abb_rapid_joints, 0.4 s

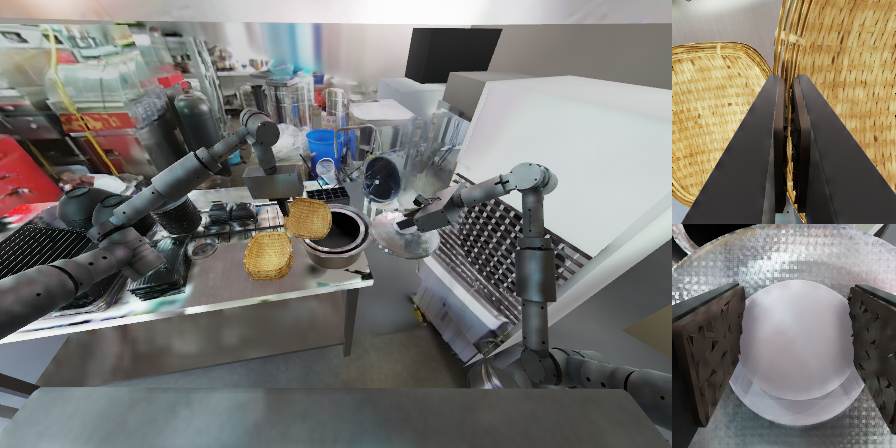R joints 126 -101 -64 -103 36 104 -35, 592 -210 221, 42 53 -74, 78 -63 0, 39. L joints 20 90 -63 -70 -49 104 -55, 659 159 201, 14 -10 -99, -2 -100 9, 1. Torso joints 222. Base. Camera 81 0 655, 75 0 -66, 0 -100 1
T_ROB_R: MoveAbsJ [126.2,-100.7,-64.5,-103.3,35.6,103.8,-35.1], vmax, fine, tool0;
T_ROB_R: g_MoveTo 38.9;
T_ROB_L: MoveAbsJ [20.3,89.6,-63.4,-70.3,-48.9,103.9,-54.6], vmax, fine, tool0;
T_ROB_L: g_MoveTo 1.5;
Set_torso [221.8];
Set_base [0.0,0.0,0.0];

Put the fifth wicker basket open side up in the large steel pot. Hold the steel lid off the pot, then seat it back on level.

T_ROB_R: g_MoveTo 32.3;
T_ROB_L: MoveAbsJ [10.5,97.6,-59.8,-54.5,-45.4,100.4,-50.5], vmax, fine, tool0;
T_ROB_L: g_MoveTo 0.0;
